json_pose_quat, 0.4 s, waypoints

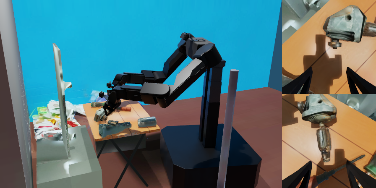R 569 -105 84, 38 38 -84, 71 -71 0, 64. L 592 108 88, 28 -31 -91, -55 -83 11, 62. Camera 591 1778 817, -11 -93 -34, -99 12 0
{"right": {"position": [0.569, -0.105, 0.084], "rotation": [0.109, -0.887, -0.366, -0.260], "gripper": 0.064}, "left": {"position": [0.592, 0.108, 0.088], "rotation": [0.110, 0.939, -0.272, 0.181], "gripper": 0.062}}

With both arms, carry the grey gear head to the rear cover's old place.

{"right": {"position": [0.583, -0.076, 0.083], "rotation": [0.114, -0.877, -0.397, -0.246], "gripper": 0.059}, "left": {"position": [0.606, 0.091, 0.087], "rotation": [0.124, 0.931, -0.293, 0.181], "gripper": 0.058}}
